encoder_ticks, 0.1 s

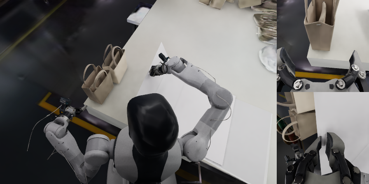R joints 31 -54 -32 -84 89 34 29, 550 -70 315, 37 59 -72, -26 -68 -69, 8. L joints 110 -73 -145 -118 18 -50 -65, 353 440 264, 88 -38 -28, -39 -92 2, 126. Camera -144 36 1285, 48 -1 -88, -4 -100 -1
2397,1435,1684,1093,3066,2431,2380,8,3300,1215,400,706,2252,1477,1306,126

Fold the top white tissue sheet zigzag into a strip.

2399,1429,1729,1129,3101,2399,2380,0,3300,1215,400,706,2252,1477,1306,126
